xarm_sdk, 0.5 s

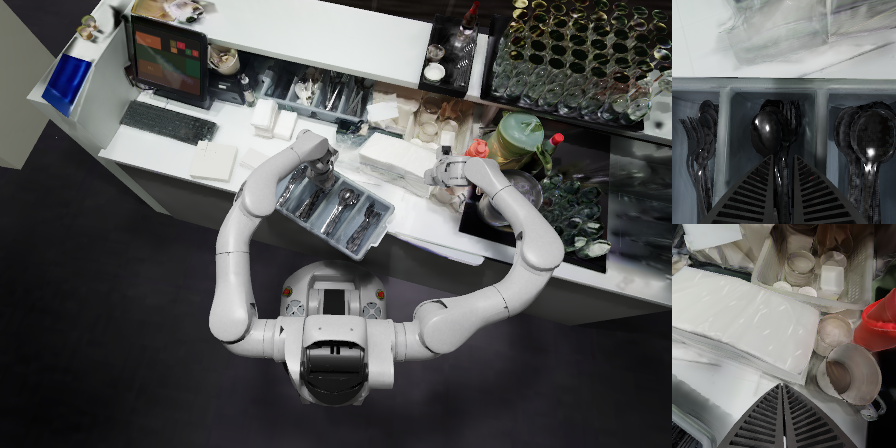R 608 -349 213, 42 0 -91, -1 -100 -1, 0. L 614 56 117, 18 0 -98, -51 -86 -9, 18. Camera -49 8 1393, 37 -1 -93, 2 -100 1
right.set_servo_cartesian([608.2, -348.8, 212.7, -179.7, -25.0, -0.7])
right.set_gripper_position(0)
left.set_servo_cartesian([614.2, 56.0, 117.4, -174.7, -9.0, -31.6])
left.set_gripper_position(130)

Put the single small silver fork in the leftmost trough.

right.set_servo_cartesian([608.3, -348.8, 212.8, -179.7, -25.1, -0.7])
left.set_servo_cartesian([613.1, 55.6, 110.3, -174.8, -8.7, -31.6])
left.set_gripper_position(129)
